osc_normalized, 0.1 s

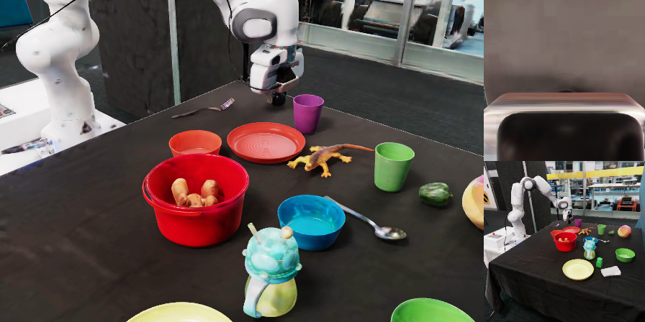R 392 401 32, 0 0 -100, 0 -100 0, 44. Camera 1103 -588 530, -56 66 -51, 76 65 1

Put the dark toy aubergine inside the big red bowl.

[0.003, -0.002, 0.054, 0.000, 0.000, 0.000, 1.00]
